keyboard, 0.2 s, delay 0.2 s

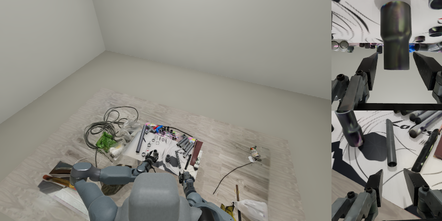R 166 1191 440, -13 58 81, 99 0 16, 31. L -50 1173 592, 30 50 81, -94 1 34, 51. Camera 1243, 2 74 68, 100 -3 0

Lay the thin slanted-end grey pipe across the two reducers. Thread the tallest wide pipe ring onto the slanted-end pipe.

R> x1 L> a12 r10 s15 k1 j1
